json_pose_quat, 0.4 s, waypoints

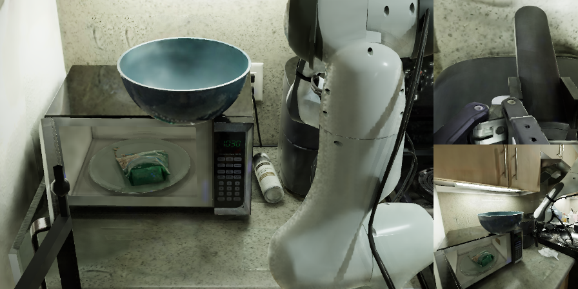R 531 -136 133, 32 -2 -95, 3 100 -1, 34. Camera -675 237 928, 86 -5 -51, -5 -100 0
{"arm": {"position": [0.531, -0.136, 0.133], "rotation": [0.162, 0.015, 0.987, -0.008], "gripper": 0.034}}

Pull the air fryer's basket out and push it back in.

{"arm": {"position": [0.551, -0.137, 0.142], "rotation": [0.174, 0.013, 0.985, -0.010], "gripper": 0.000}}
